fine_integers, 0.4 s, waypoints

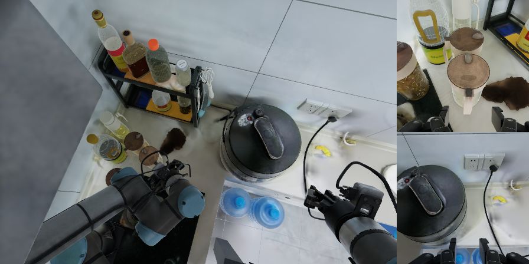R 373 -370 427, 48 -1 -88, -2 -100 0, 35. L 346 110 159, 29 51 -81, 87 -49 0, 62. Camera 268 -62 1020, 30 8 -95, 26 -97 0
37296,-37024,42718,30399,-325,7754,3535,34556,10985,15902,-23591,-13734,-7557,6239

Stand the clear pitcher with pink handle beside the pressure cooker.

37305,-37017,42716,30398,-329,7757,3563,35896,14132,11303,-23529,-13672,-7583,4613
